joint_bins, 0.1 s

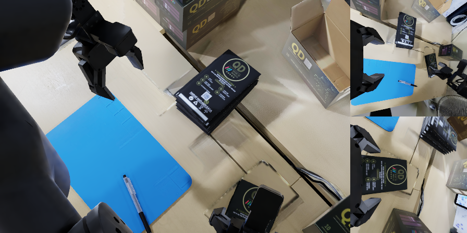R joints -16 -74 75 -114 -68 12 -25, 279 -275 23, 47 21 -86, 41 -91 0, 106. L joints 15 32 -30 -140 -41 55 -72, 252 88 151, 11 -52 -84, -98 -19 -1, 79. Camera 76 -283 1001, 23 27 -93, 77 -64 0

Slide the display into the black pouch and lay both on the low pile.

128 128 128 128 128 128 128 255 128 128 128 128 128 128 128 191
